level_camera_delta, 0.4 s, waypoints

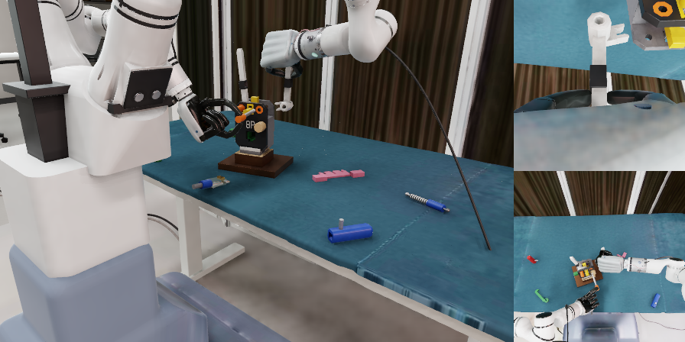R 79 119 996, 26 71 66, -91 -5 41, 13, tips -8 101 115, -25 112 146, -24 69 86, -40 74 73, -55 78 62. L -37 207 911, 100 -2 9, 1 100 2, 15, tips -13 98 115, 3 115 148, 10 72 83, 28 75 80, 45 79 71. Camera 377, 0 35 94, 100 0 0

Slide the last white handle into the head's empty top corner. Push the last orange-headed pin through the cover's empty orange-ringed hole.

R485500510500500500487t500500501i500501500 L500500499501500500485t500500500
